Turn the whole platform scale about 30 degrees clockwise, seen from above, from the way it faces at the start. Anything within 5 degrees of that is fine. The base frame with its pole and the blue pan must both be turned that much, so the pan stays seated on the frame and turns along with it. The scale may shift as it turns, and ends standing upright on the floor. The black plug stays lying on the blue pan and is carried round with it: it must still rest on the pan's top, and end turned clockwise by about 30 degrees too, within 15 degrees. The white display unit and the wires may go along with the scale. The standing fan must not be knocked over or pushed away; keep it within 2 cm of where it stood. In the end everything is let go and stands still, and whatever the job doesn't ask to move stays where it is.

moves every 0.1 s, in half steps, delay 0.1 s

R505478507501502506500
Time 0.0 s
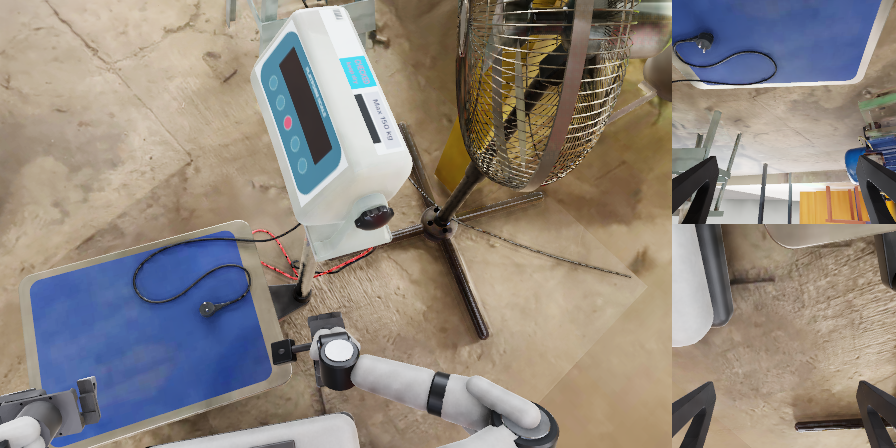C566 R519783301502600499484502599089e580693258 L410735279492582556402505480089e387729185

R512458514502506513500
R522428528506510523500
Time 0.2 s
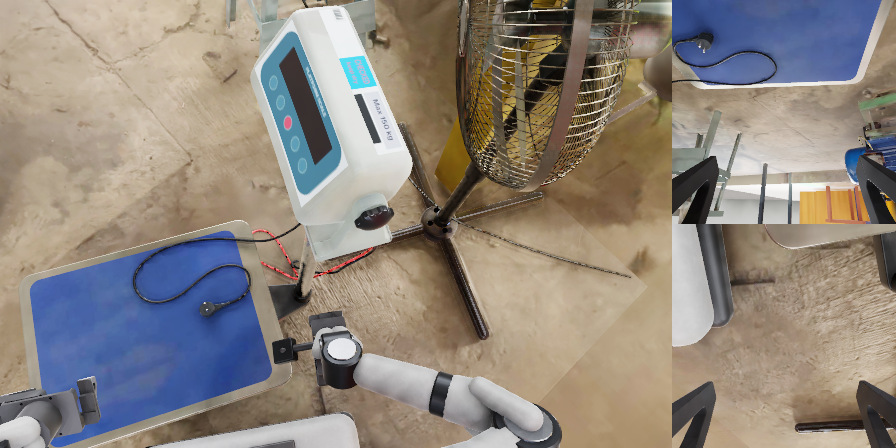C566 R520779303498600500485500599089e581690255 L410735279492582556402505480089e387729185

R525412529505512529500
R533404534507514532500e506418418
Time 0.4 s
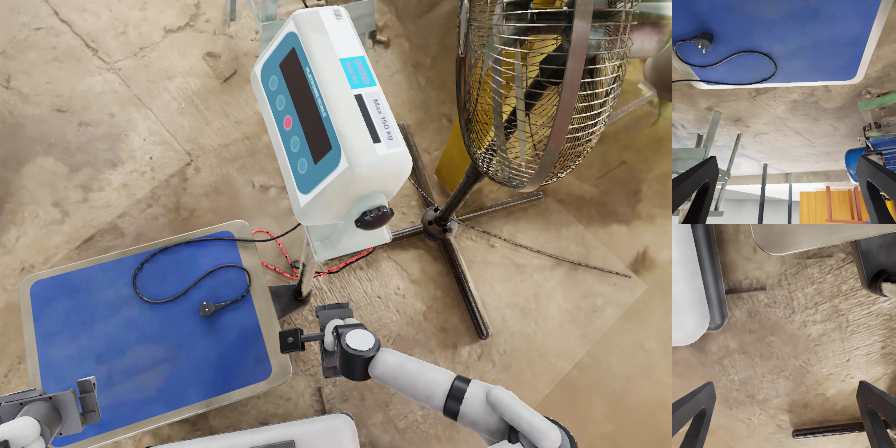C566 R521771306487599501488497599089e583683249 L410735279492582556402505480089e387729185

R532406536507514532500e497428422
R532408540509516532500
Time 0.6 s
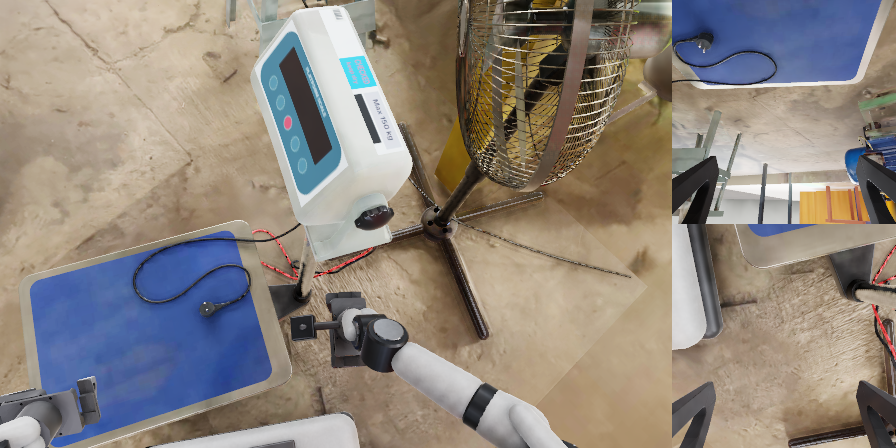C566 R523761309475597504493494600089e583677241 L410735279492582556402505480089e387729185

R527406541509516532500
R524416537507514532500
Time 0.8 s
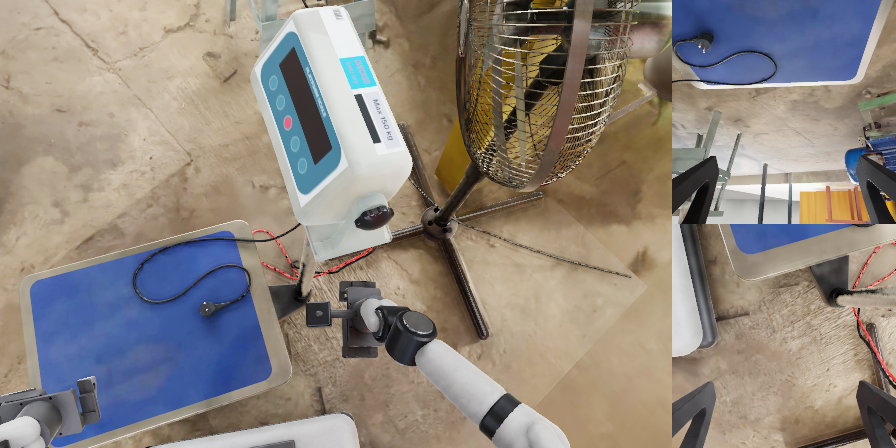C566 R525752313464593508498490600089e583672235 L410735279492582556402505480089e387729185

R524420535507514532500
R519426530504514533500
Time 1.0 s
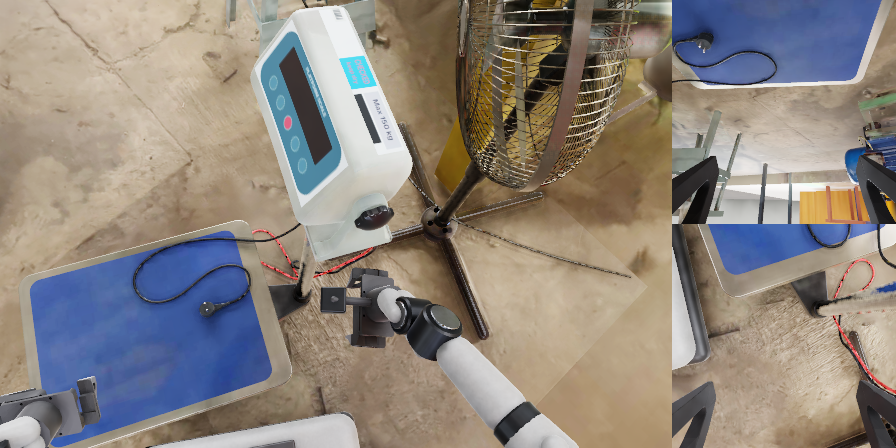C566 R527744317454588513504487599089e582670232 L410735279492582556402505480089e387729185

R517430529504514533500
R515434531506512534500
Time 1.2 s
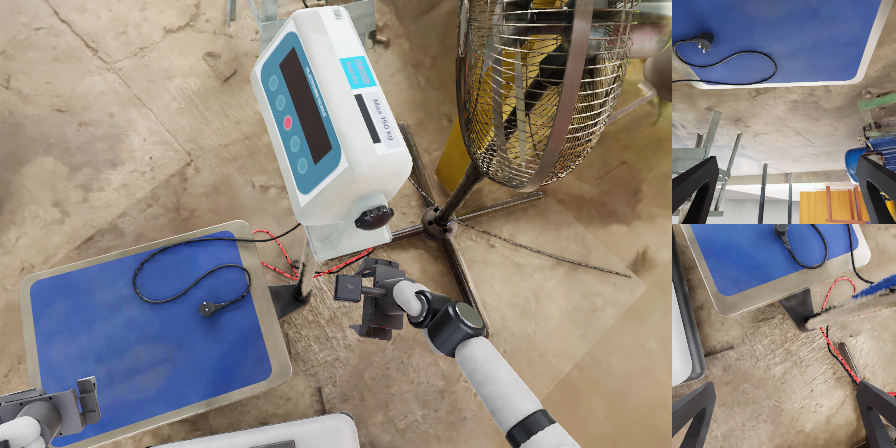C566 R529737320445581517510486599089e582669229 L410735279492582556402505480089e387729185

R511438528506512536500
R511442528504512535500
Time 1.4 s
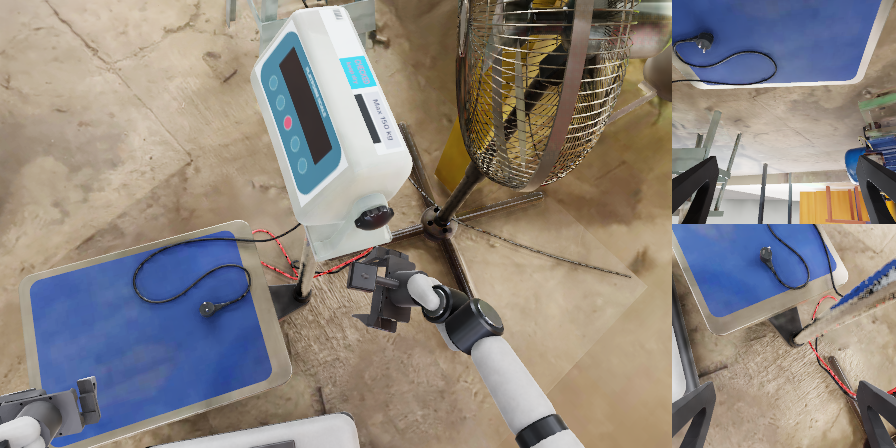C566 R530730323436573522516485598089e582668228 L410735279492582556402505480089e387729185

R509446528504512533500
R505452527504512533500
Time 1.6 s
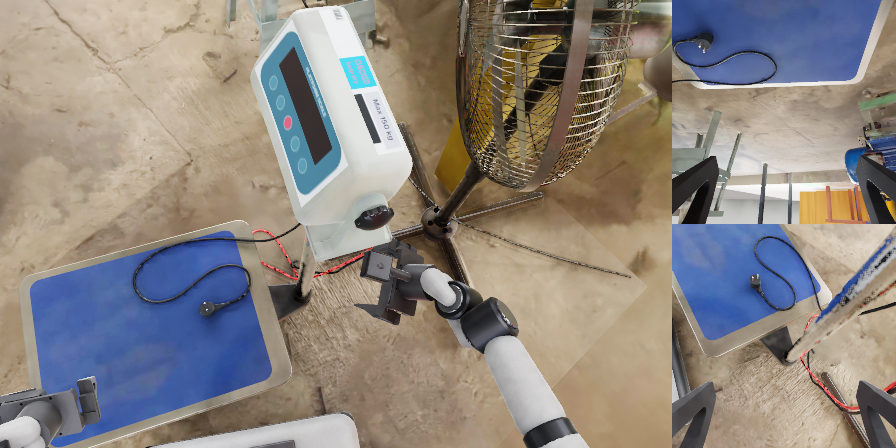C566 R531725326428565526522485596089e582668227 L410735279492582556402505480089e387729185

R504456525506512536500
R504464525506514536500
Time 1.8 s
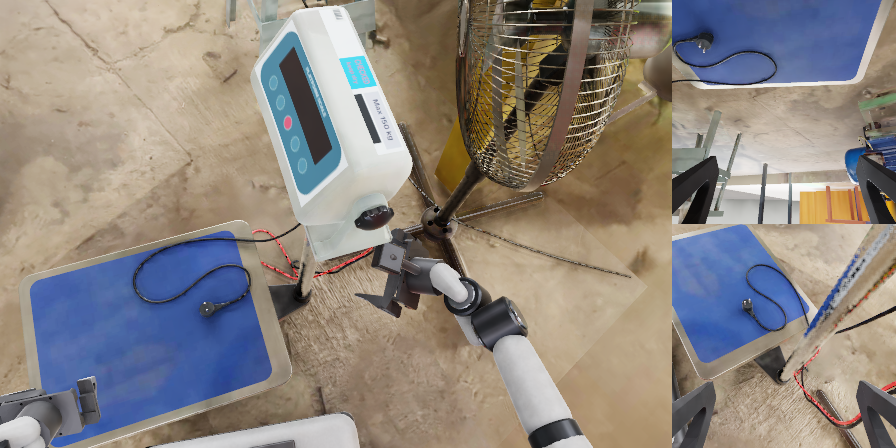C566 R530718329422554530526485595089e582668227 L410735279492582556402505480089e387729185

R506470525504514533500
R502476525502514533500
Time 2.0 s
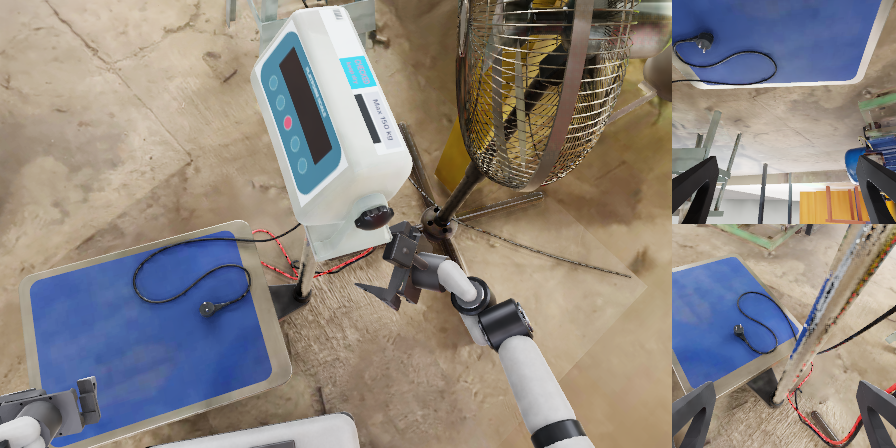C566 R530715331417544535532486594089e582669227 L410735279492582556402505480089e387729185

R499476526504512535500
R492482523504512535500
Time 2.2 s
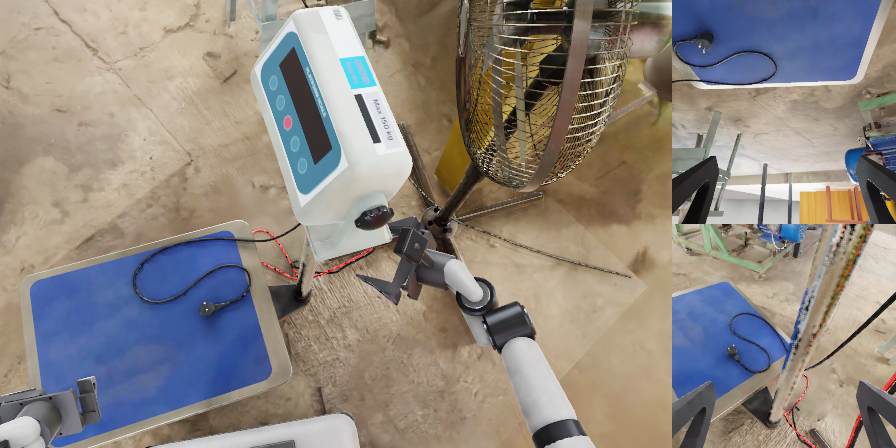C566 R531711334414533540538488592089e582669228 L410735279492582556402505480089e387729185

R492488523504512535500
R491494517503510531500
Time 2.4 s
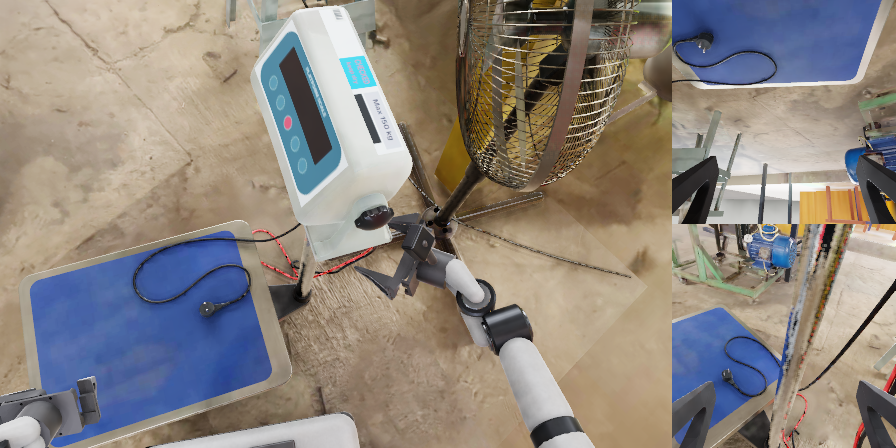C566 R530709336413522544543491590089e583670230 L410735279492582556402505480089e387729185

R492500513502508523500
R494502511501506518500
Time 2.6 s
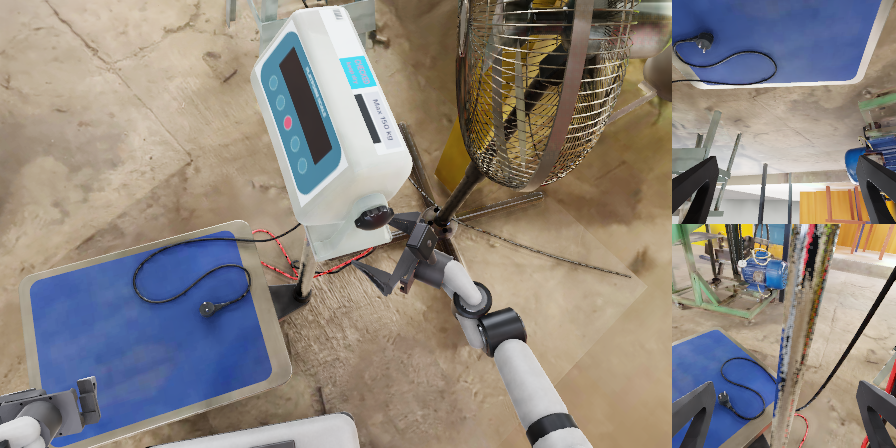C566 R530709337413514547546493588089e583671231 L410735279492582556402505480089e387729185

R492498509501504516500
R493502505500502510500
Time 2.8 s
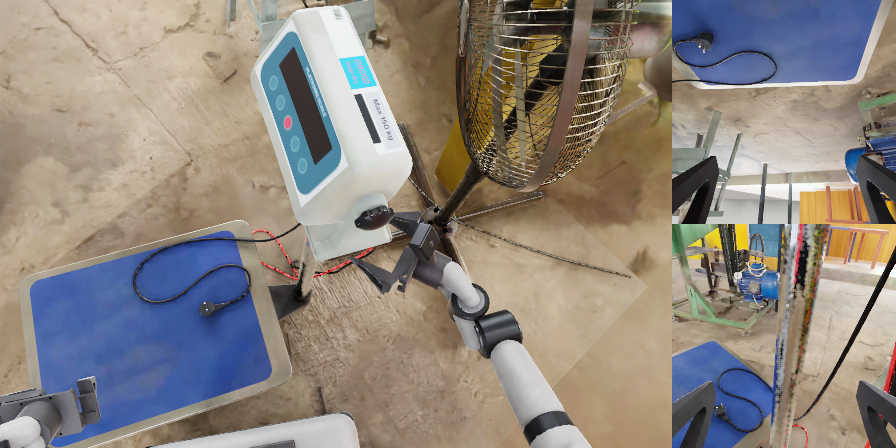C566 R529708338413508548548494588089e583672232 L410735279492582556402505480089e387729185

R495506505498504512500
R492504509499504516500
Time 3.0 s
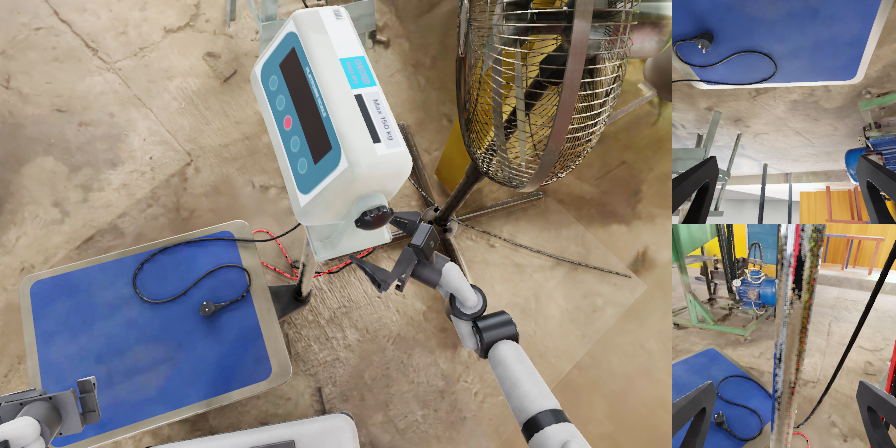C566 R529708339413506550549495587089e583673233 L410735279492582556402505480089e387729185

R493506507500504514500
R493508503499502506500
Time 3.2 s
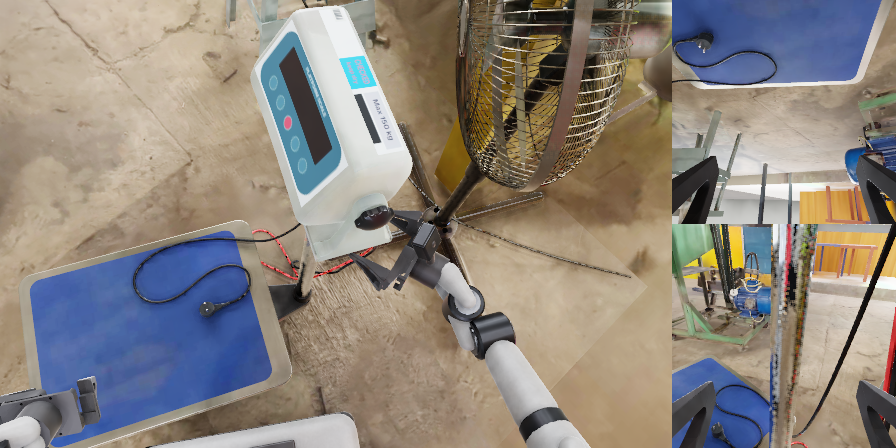C566 R528708339414501551551497586089e583673234 L410735279492582556402505480089e387729185

R498504502
hold
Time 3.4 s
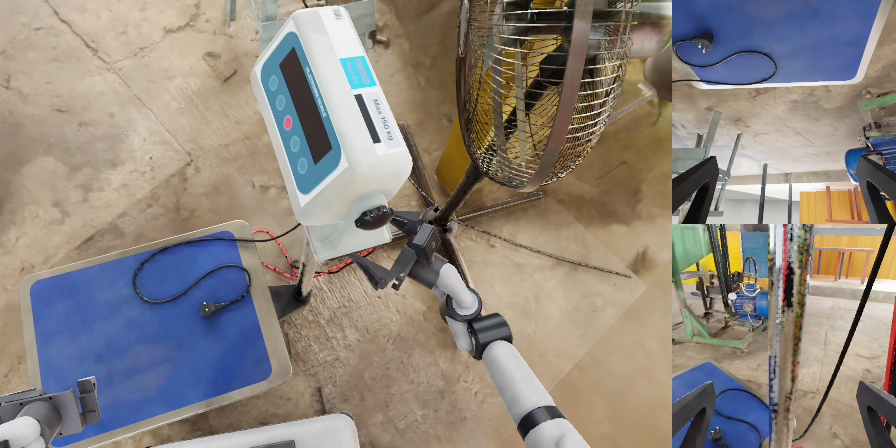C566 R529708340414501551551497586089e583674234 L410735279492582556402505480089e387729185

R498504500
R496504499
R496502499
hold
R478502521498486502500
R456502541498474502500
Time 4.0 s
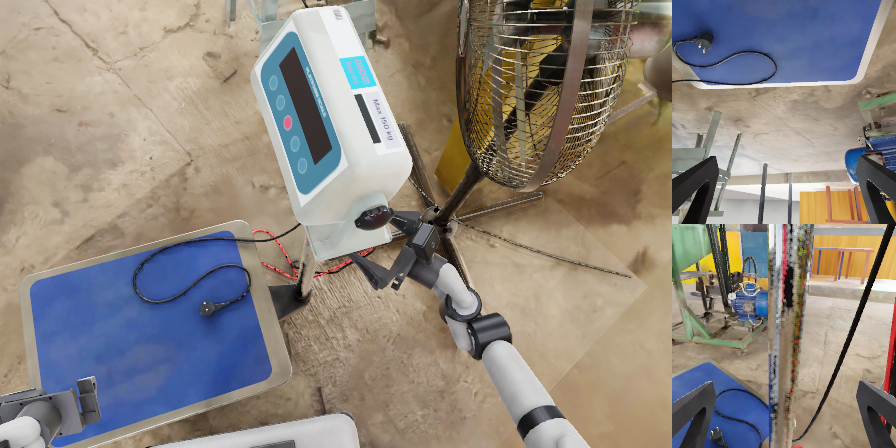C566 R527709340413501549549499587089e583675237 L410735279492582556402505480089e387729185

R461502536500478502500
R455502527500478502500
